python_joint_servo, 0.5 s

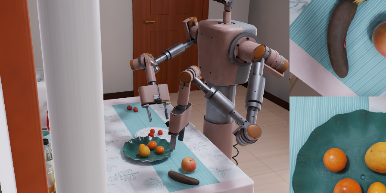R joints 162 -107 -141 -55 66 82 -32, 435 183 189, 0 58 -81, 100 1 1, 78. L joints -121 -57 118 -120 -52 119 -2, 442 422 178, 7 -7 -99, -72 -70 0, 78. Camera 989 1665 878, -29 -89 -35, -95 31 0
right.servo_j([2.819, -1.859, -2.456, -0.964, 1.145, 1.424, -0.551])
right.gripper.move(0.078)
left.servo_j([-2.108, -1.003, 2.051, -2.096, -0.900, 2.073, -0.027])
left.gripper.move(0.078)

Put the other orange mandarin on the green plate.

right.servo_j([2.815, -1.864, -2.410, -0.970, 1.119, 1.455, -0.552])
